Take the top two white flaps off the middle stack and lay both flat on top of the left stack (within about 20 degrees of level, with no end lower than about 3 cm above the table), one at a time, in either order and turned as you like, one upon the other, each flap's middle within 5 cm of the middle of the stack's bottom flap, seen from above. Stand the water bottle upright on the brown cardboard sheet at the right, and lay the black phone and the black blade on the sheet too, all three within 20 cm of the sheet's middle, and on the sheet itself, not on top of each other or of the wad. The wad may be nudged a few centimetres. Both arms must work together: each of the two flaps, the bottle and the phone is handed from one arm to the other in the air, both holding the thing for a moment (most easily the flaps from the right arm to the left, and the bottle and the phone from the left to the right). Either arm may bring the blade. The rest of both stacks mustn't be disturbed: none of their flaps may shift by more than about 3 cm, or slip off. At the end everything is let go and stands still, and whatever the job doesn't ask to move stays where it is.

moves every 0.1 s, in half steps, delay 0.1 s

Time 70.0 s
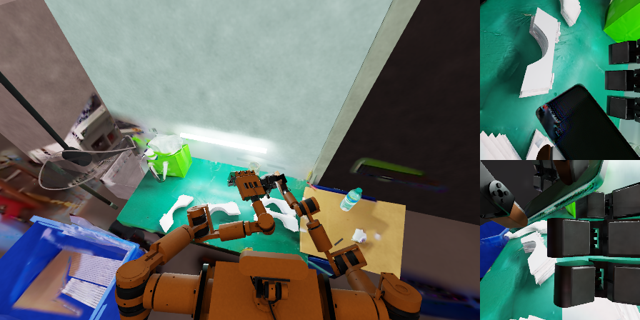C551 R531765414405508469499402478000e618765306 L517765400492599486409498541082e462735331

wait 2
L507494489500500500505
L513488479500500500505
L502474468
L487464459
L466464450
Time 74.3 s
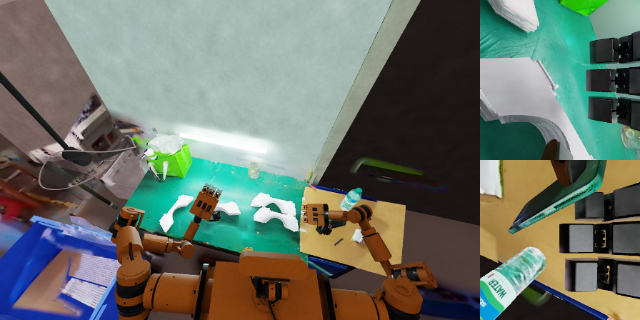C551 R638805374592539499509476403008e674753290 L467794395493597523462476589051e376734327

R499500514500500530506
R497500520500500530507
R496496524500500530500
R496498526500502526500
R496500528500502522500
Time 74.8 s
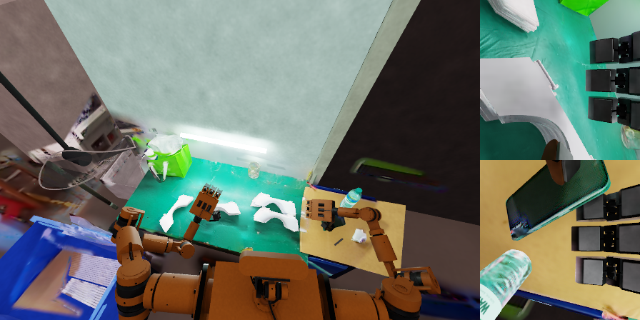C551 R637805378579561500515479403027e676754287 L467794395493597523462476589051e376734327

R496498532499500520500
R494496532499500520500
R494466528501500514505
R495442518500500506505
R499420508502498502509
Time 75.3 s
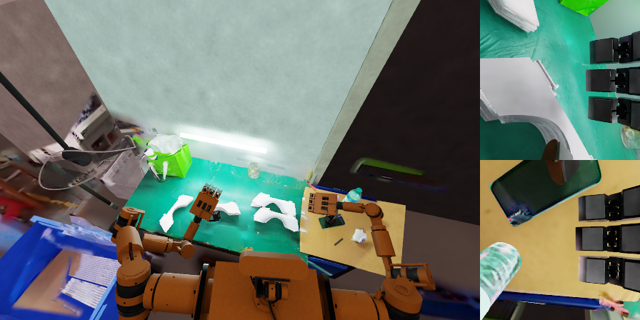C551 R636802386567574498517482403032e673753292 L467794395493597523462476589051e376734327

R502408498502498500510
R504424496502500498506e501486516
R504446498e495494514
R504474498
R500492498
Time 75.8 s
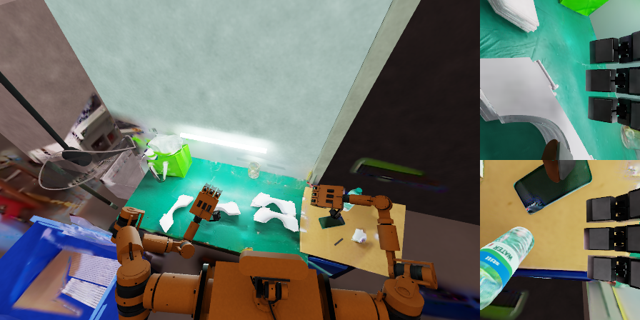C551 R637784386567574499517483403046e674749296 L467794395493597523462476589051e376734327

hold
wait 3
R484498495494508502500 L501516508500498500496
R467494490488518505500 L501532516500494500500
R427488485477538512500 L501536514500496500496
R392484481467556518500 L501534510498498500495
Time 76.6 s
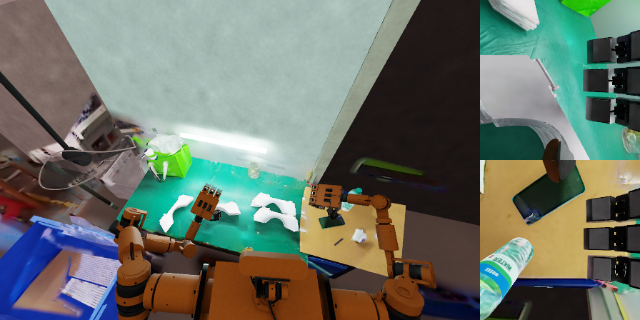C551 R631782383563576485507475403046e672750298 L467798397493597523460476588042e378736327

R365480495466564526500 L499520512500500500494
R356480504464568533500e429524539 L499506514500500500489
R353478520465566539500e416528538 L499502510500500500484
R354478530465564543500 L500500504500500500480
R359478542467562542500
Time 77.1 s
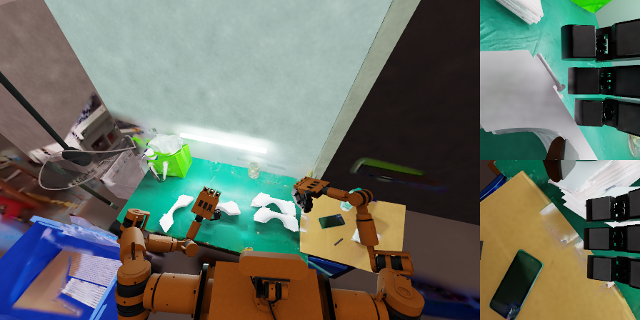C551 R595776383513573433468439428046e657754306 L467801399493597523459476588012e380738327

R361478550467560542500
R366476561467560544500
R366476569467562546500e393518515
R375474579471562548500e388516508
R377472583471564548500
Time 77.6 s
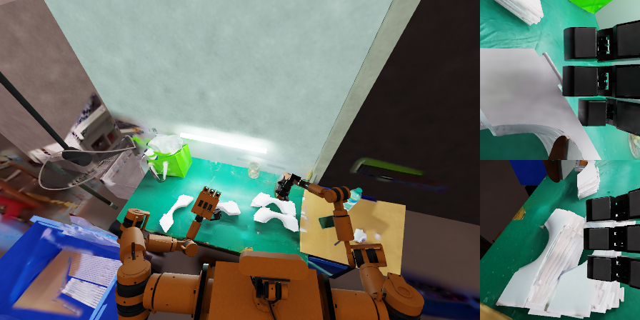C551 R559769399444539427472408472046e634758312 L467801400493597523459476588010e380738327

R395476581473560546500 L500490500
R409480576479554542500 L500480500
R442488554486538529500 L500462500
R464496533491524517500 L500448500
R483498513495510508500 L500450500
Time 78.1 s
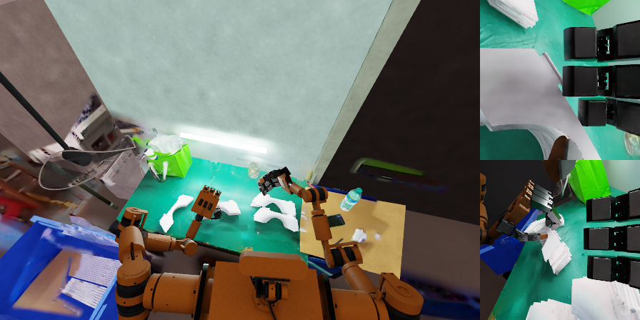C551 R536764417409500459501400498046e611758312 L467796399493597523460476588010e379736328

R496502504 L498458500
L498478502
L498492502
hold
hold
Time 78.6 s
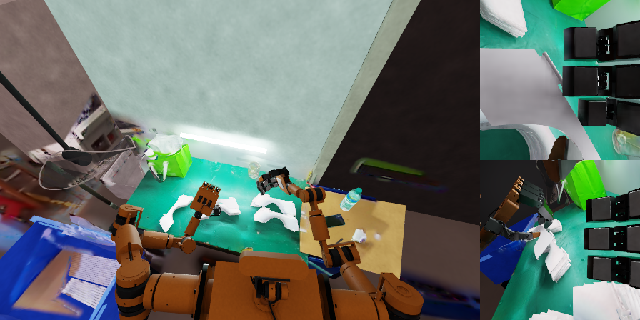C551 R534764418408497462503400500046e609758312 L467789399493597523459476588010e376731329

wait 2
L496478500
L492456503500496500500
L515430511500488502500
L541412515500484502500
L577420517498484502500
L599432517498482502500
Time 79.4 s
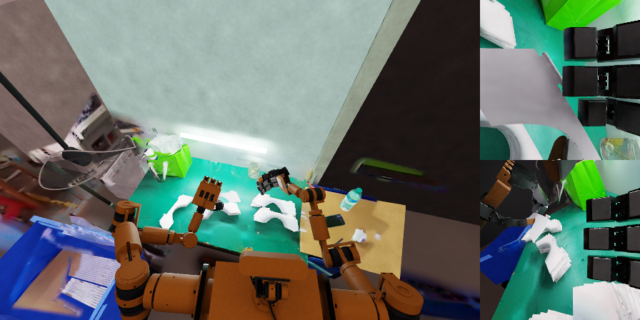C551 R534764418408497462503400500046e609758312 L471774402488597522452475584010e380728333

L611442516498482500500
L611444516500482502500
L589456512500486502500e609530516
L565468506500490500500e578526503
L530488502
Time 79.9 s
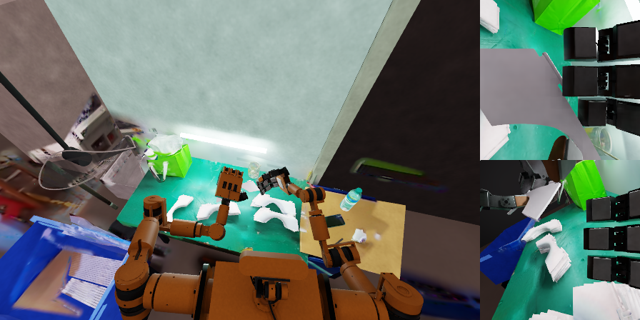C551 R534764418408497462503400500046e609758312 L496759407482596521441473576010e408734342

L508498501
hold
hold
hold
R477496494
R457494487502500500500
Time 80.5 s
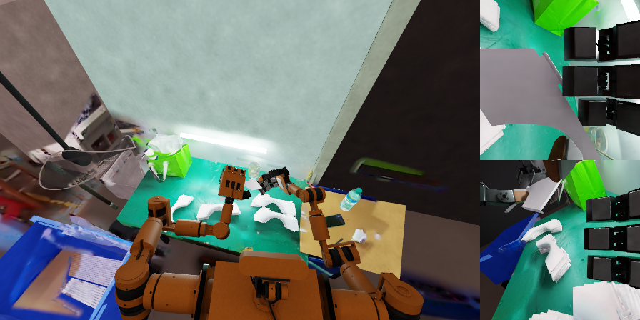C551 R534764418407497462503400500046e608758312 L499757407482596521439473575010e412735342

R438494480
R424492475504500502500
R440498480502500502487 Le495514492
R459504485500498500487e498498502 Le495516490
R479504491500500500478e509498507
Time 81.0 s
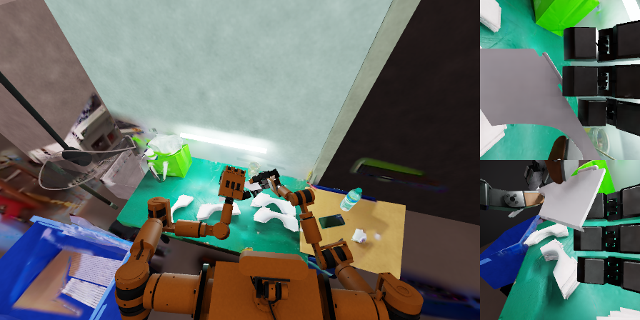C551 R519762414408497462504400498032e601758310 L498759407482596520439473575010e412736341

R498502498502500498473
R500500500500500500506
hold
R500500500500500500506
hold
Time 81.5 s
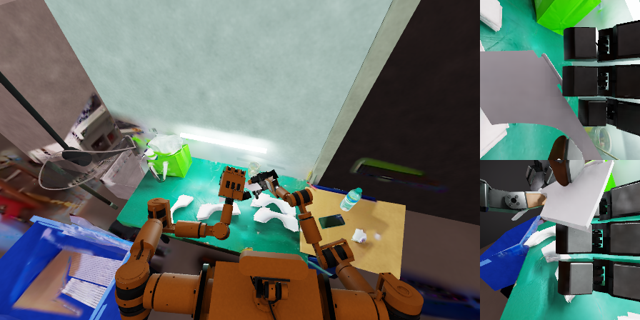C551 R517762413408496462505400498003e602758310 L499759406482596519440474575010e412737341

hold
hold
L500500500500500500538
L500500500500500500538
L500500500500500500512
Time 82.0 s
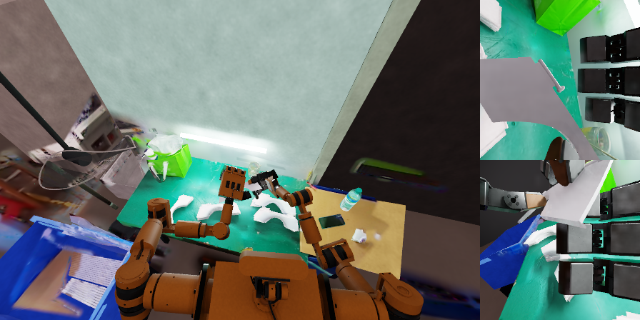C551 R517762413408497461504400497004e602758310 L499759407482596520440473575042e412737341

hold
hold
hold
hold
hold
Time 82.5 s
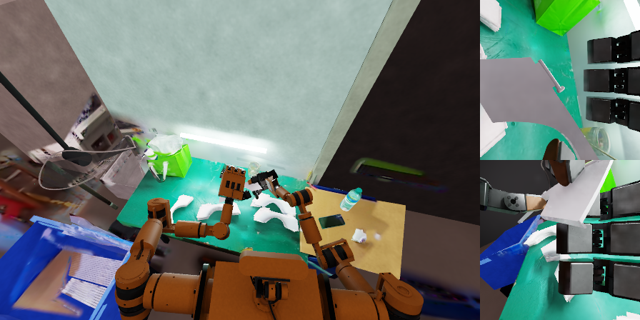C551 R517762413408497461504400497004e602758310 L499759407482596520440473575046e412737341

hold
L502490494504500498500
L505482490508502493500
L507478487510502493500
L505478486512500493500
Re513498507 L503488492508500495500
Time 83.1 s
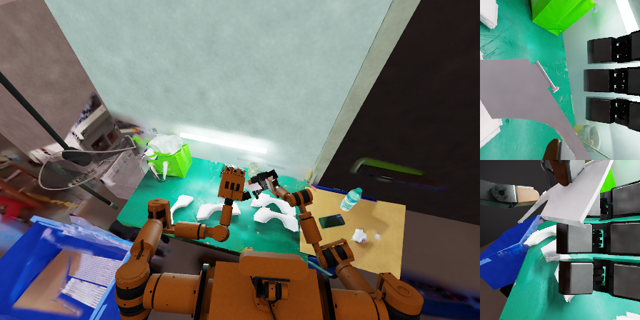C551 R517762413408497461504400497003e602758311 L499755405486596525439471574046e412738340

Re513498507 L502498498
hold
hold
hold
hold
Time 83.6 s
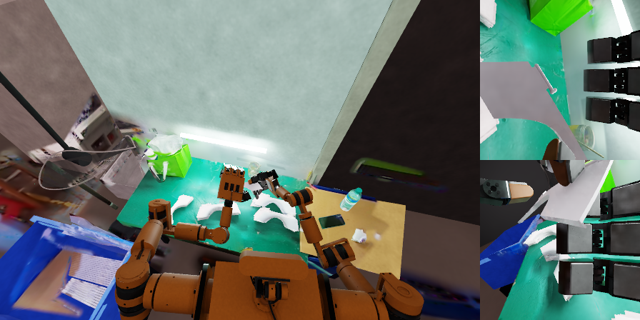C551 R518763413408497462504400497004e604758311 L499753405487595528438470573046e412739340

hold
hold
hold
L502516504504504496500
L503532508507508491500
L501536510506506496496
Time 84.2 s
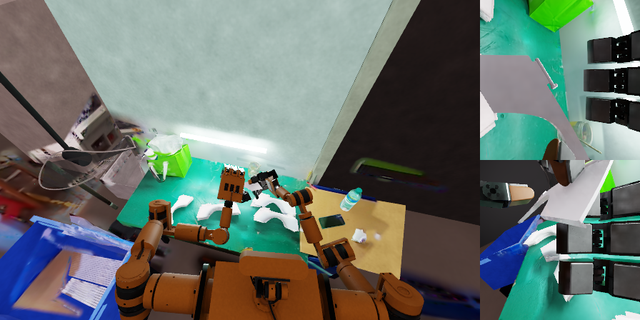C551 R518763413408497462504400497004e604758311 L500754405490595529439471574046e412739340

L497532512
L497516512500500500491
Re515498509 L493504515500500500489
Re515498509 L497500508500500498486
L498500502500500500481
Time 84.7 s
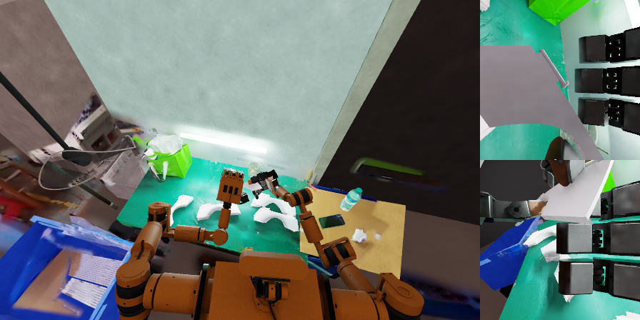C551 R517763413408497462505400498003e605757312 L500761407493595531441471575022e410741338

hold
hold
hold
hold
hold
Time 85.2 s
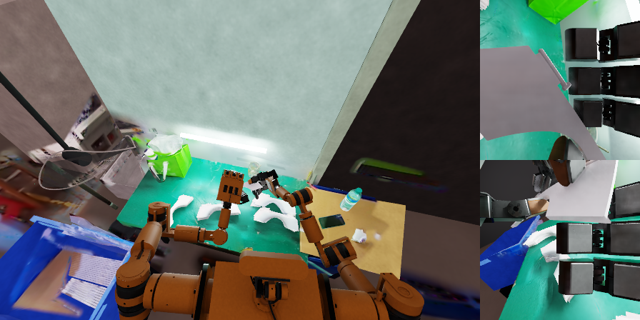C551 R518763413408497462505400498003e605757312 L500762407493595531441471575012e410741338

R500500500500500500526
R500500500500500500526
R500500500500500500507
hold
hold
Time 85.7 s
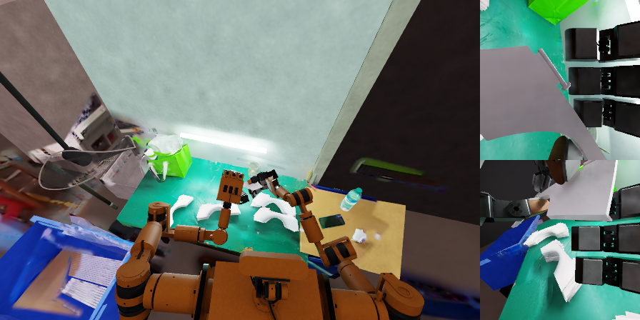C551 R518763413408497462504400498028e606757312 L500762407492595531441471575012e410741338

hold
hold
hold
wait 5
R514496505500500500514
R531494512500500500514
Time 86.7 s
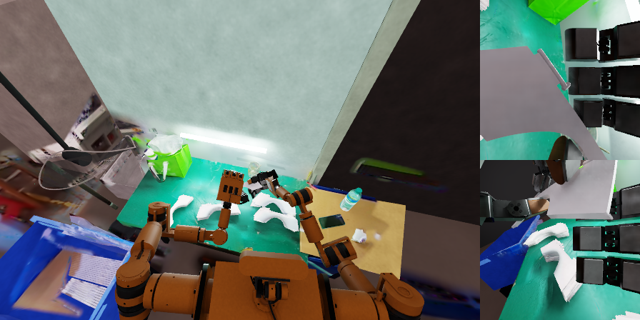C551 R518763413408497462504400498033e607757313 L500762407492595531441471575012e409741338

R558500520498500500507 L479502491
R576506525 L461504481
R568508521498502498500 L424510471498494498500
R549508515 L395518467496488498500
R524504506 L372528475494480496500
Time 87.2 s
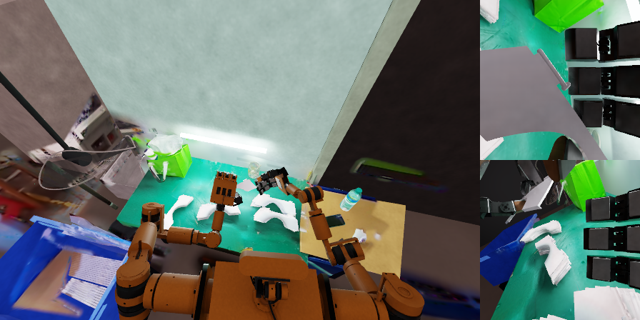C551 R533764418407498463503400499046e614757314 L488762404493595530438472573012e401741336

R506500502 L364534479492474495500
L358538482490470495500
L361538484490470495500e444486478
L361538484490470495500e446480480
L360540482490470497500
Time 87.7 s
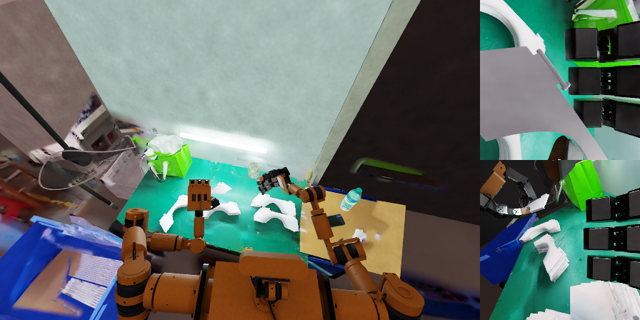C551 R535764419407498463503400499046e616757314 L453772398491598520421481558011e384740328

L360538482490470495500
L360538482490470495500
L365538483490470495500
L369538483490472497500e452466477
L387542484492480499500e459466481
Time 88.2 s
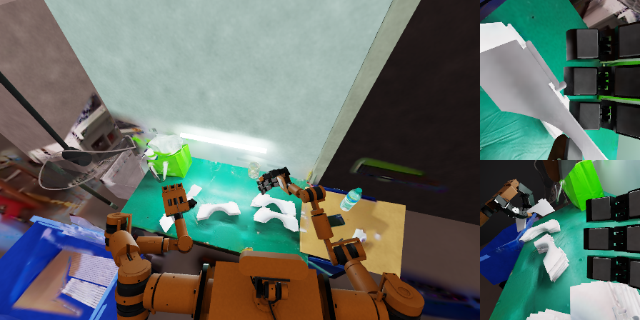C551 R535764419407498463503400499046e616757314 L418781394492599509408490537011e370735320

Re488502497 L403544487494486498500
Re488502495 L431540489498494498500
L451536489
L476520494
L492504499
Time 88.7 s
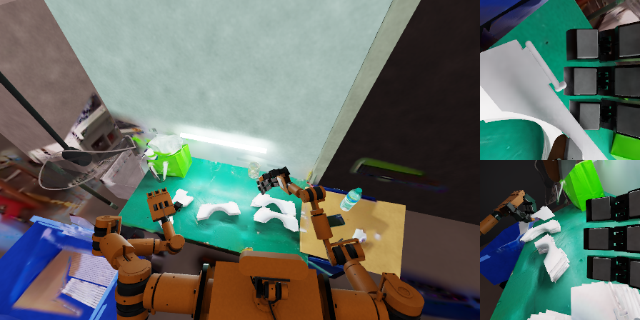C551 R535764419407498463503400499046e614757314 L399790391494600505404493529011e363731315

hold
hold
hold
L508494497496502502500
L516486495492502505500
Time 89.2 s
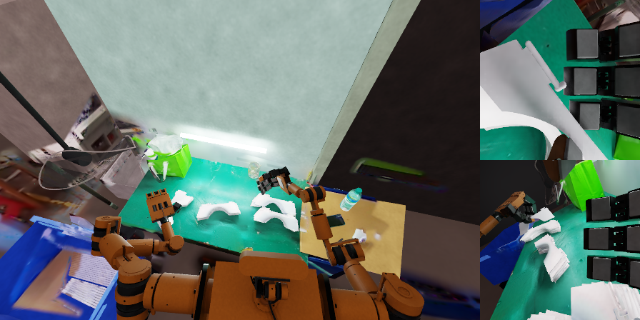C551 R535764419407498463503400499046e614757314 L398791390493600504405492529011e362730314

L524494494492502503500
L528502494494502502500
L528510494494504502500
L528514494494504502500e520502525
L514514497e518500523
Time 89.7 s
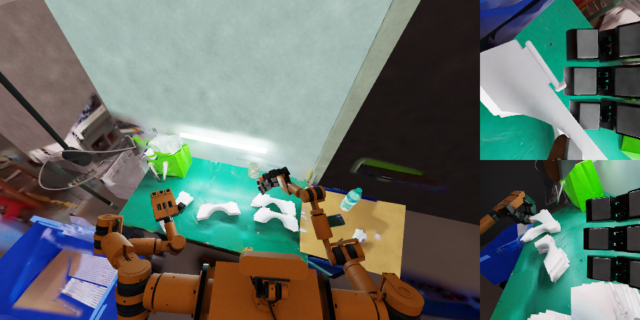C551 R535764419407498463503400499046e614757314 L404791389490599498406491532011e364731316

L508512499
L502512500
L500512500
L500506500
hold
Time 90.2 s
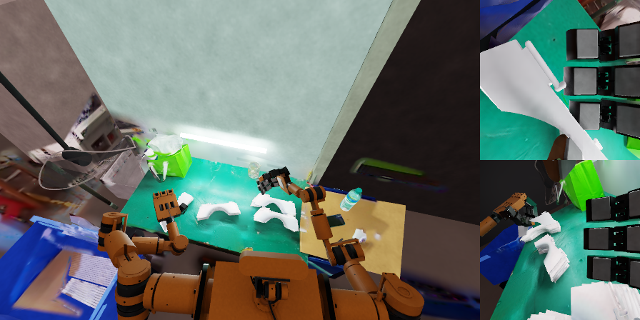C551 R535764419407498463503400499046e614757314 L405794389489599498406491532011e366731319

L500500500500500500507
L498502502500500500507
L494504504500500500506e503490510
L488504505500500500508e501488512
L486506507
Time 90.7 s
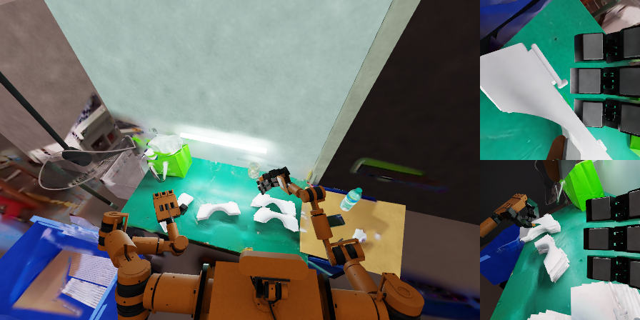C551 R535764419407498463503400499046e614757314 L405795389489599497406491533022e366731319

L486508507500500500506
L486510507500500500506
L484512507
L484516507
L486516507
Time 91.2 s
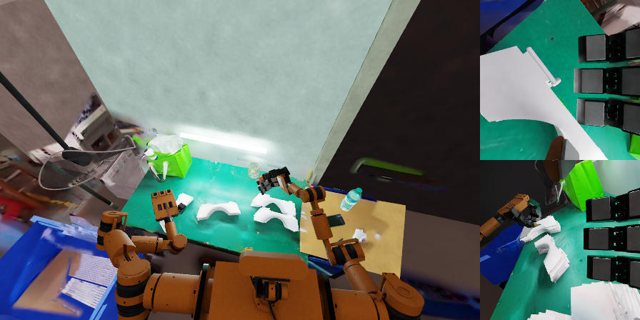C551 R535764419407498463503400499046e614757314 L401797391490599498406491533029e366729319

L490516505500500500507
L492514505500500500507e505500508
L494512502500500500508e507498510
L496510502500500500511
L498504502
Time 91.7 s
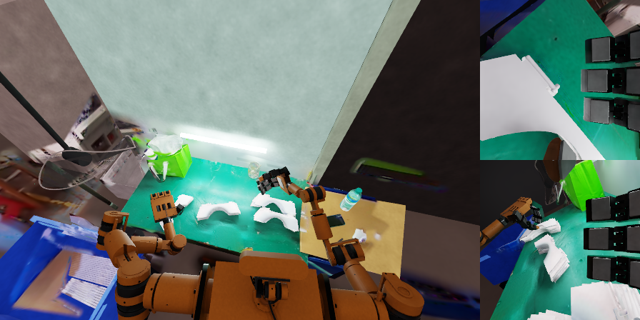C551 R535764419407498463503400499046e614757314 L398802391489599497406491533042e366729320

hold
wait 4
L504486498
L508470495
L516442497500502500507
L518420499500504500507
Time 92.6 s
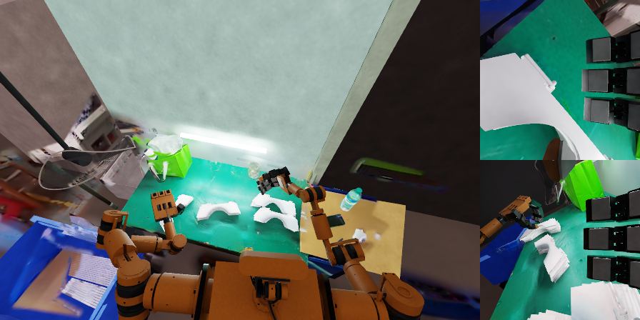C551 R535764419407498463503400499046e614757314 L400799391490599497406491533043e366729320

L559434508506520500500
L599458515508534501500
L622474520510542503500
L630484519510546503500
L630486519510548503500
